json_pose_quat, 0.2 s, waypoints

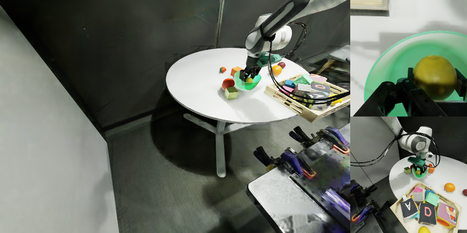R 648 -154 47, -2 2 -100, 2 100 2, 56. Camera 130 531 549, 66 -24 -71, -42 -90 -8
{"arm": {"position": [0.648, -0.154, 0.047], "rotation": [0.011, -0.010, -1.000, -0.009], "gripper": 0.056}}

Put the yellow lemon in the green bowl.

{"arm": {"position": [0.660, -0.161, 0.029], "rotation": [0.002, -0.006, -1.000, -0.002], "gripper": 0.016}}
